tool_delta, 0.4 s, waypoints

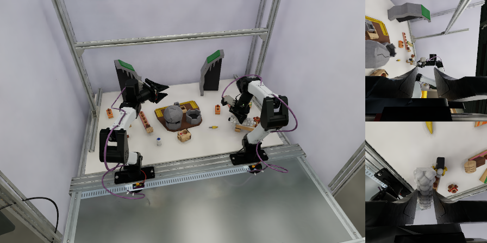R 325 873 938, -21 98 7, 31 0 95, 38. L -92 683 955, 67 7 74, 19 -98 -8, 47. Camera 999, 0 69 73, 100 0 0

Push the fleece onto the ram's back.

R475530494498504501462 L501500500500499500501
